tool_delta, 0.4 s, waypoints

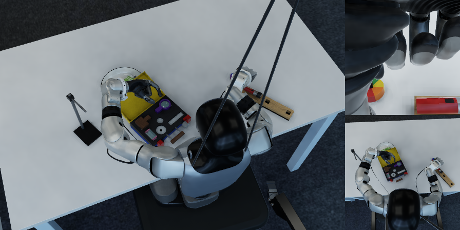R 249 1228 879, -46 85 25, 50 2 86, 36, tips -39 69 131, -37 119 130, -32 75 77, -47 78 73, -57 80 60. L -59 1124 730, 81 24 -54, 45 33 83, 38, tips 12 72 133, 10 123 131, 14 82 77, 29 84 75, 42 84 66. Camera 1305, 0 86 51, 100 0 0

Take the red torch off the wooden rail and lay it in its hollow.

R492495499500497504498t500500500i500500500l500500500 L501500499500500500504t500500500i500499500l500500500
